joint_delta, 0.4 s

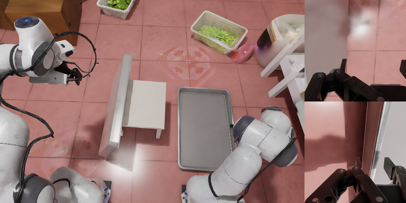R joints -23 31 -25 -122 62 118 -87, 440 -571 43, 35 54 -77, 0 82 57, 44. L joints -28 -23 29 -106 11 85 -1, 431 382 511, -1 -1 -100, -1 100 0, 88. Camera -11 -3 1259, 45 0 -89, 5 -100 3

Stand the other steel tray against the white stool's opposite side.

R500496499496498500503501 L505492498487506508500501
